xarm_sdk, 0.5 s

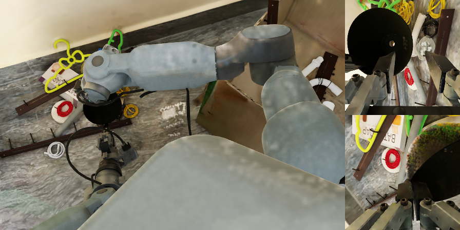R 553 -152 180, 37 13 -92, -83 -40 -39, 3. L 448 -138 142, 68 -53 -51, -49 19 -85, 38. Camera 58 -1 1202, 25 -27 -93, -72 -69 0
right.set_servo_cartesian([552.8, -151.7, 179.7, -157.0, -2.5, -65.6])
right.set_gripper_position(25)
left.set_servo_cartesian([447.6, -138.1, 141.8, -120.7, -7.3, -123.5])
left.set_gripper_position(317)

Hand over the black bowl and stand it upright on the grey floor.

right.set_servo_cartesian([552.6, -151.7, 179.5, -156.8, -2.5, -65.6])
right.set_gripper_position(0)
left.set_servo_cartesian([467.2, -155.1, 127.1, -122.3, -7.4, -121.7])
left.set_gripper_position(268)
